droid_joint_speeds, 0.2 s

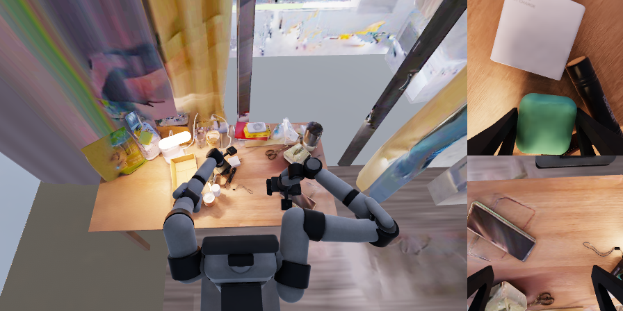R joints -17 82 -17 -141 -21 -47 -85, 305 -189 233, -2 0 -100, 4 100 0, 89. L joints -34 2 -33 -53 -15 51 -50, 540 57 21, 7 -28 -96, -79 -60 12, 51. Camera -153 10 1344, 51 0 -86, -3 -100 -2

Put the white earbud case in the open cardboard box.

[0.00, 0.00, 0.00, 0.00, 0.00, 0.00, 0.00, 0.01, -0.07, -0.19, 0.15, 0.30, -0.18, -0.13, -0.05, 0.62]
